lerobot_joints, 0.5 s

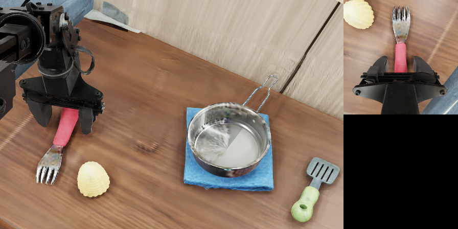R joints 24 29 2 0 58 4, 347 154 20, 0 1 -100, -32 95 1, 45. Camera 35 -181 579, 54 31 -78, 50 -86 0
{"j1.pos": 23.6, "j2.pos": 29.0, "j3.pos": 1.6, "j4.pos": 0.4, "j5.pos": 57.8, "j6.pos": 4.0, "grip.pos": 90}

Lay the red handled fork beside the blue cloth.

{"j1.pos": 23.7, "j2.pos": 30.0, "j3.pos": 1.8, "j4.pos": 0.4, "j5.pos": 56.7, "j6.pos": 4.0, "grip.pos": 92}
